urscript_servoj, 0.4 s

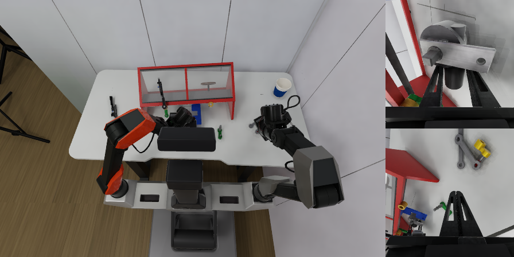R joints 10 76 -39 18 -5 68, 250 -294 126, 62 2 -79, -67 -52 -54, 0. L joints -50 119 -56 -11 32 49, 339 80 27, 75 -5 -66, -66 -5 -75, 32. Camera -194 -37 892, 48 3 -87, 4 -100 -2
servoj([0.1798, 1.3281, -0.6744, 0.3072, -0.0893, 1.1918]) # right
rq_move(255) # right
servoj([-0.8778, 2.0796, -0.9698, -0.1846, 0.5641, 0.8589]) # left
rq_move(175) # left

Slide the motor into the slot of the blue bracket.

servoj([-0.8956, 2.0897, -1.0150, -0.1649, 0.5814, 0.8524]) # left
rq_move(255) # left
